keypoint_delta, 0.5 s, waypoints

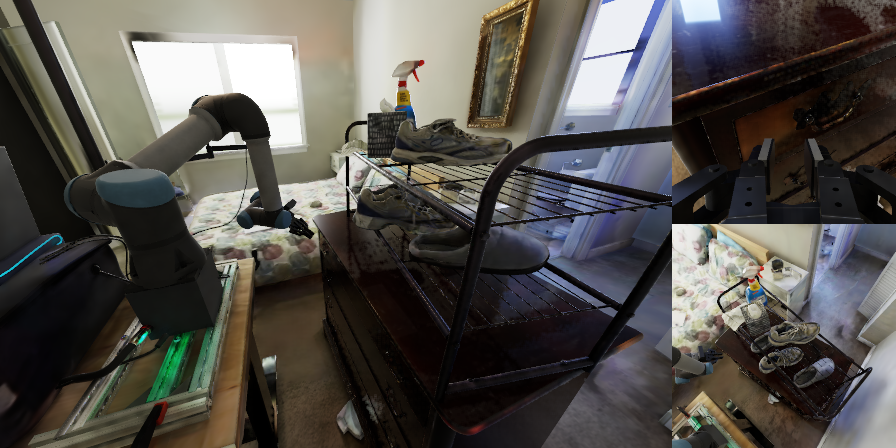R -149 492 946, 79 59 -19, -20 -5 -98, 22. Camera 442, -2 43 90, 100 5 0

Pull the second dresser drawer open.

R505664507485502430508437451
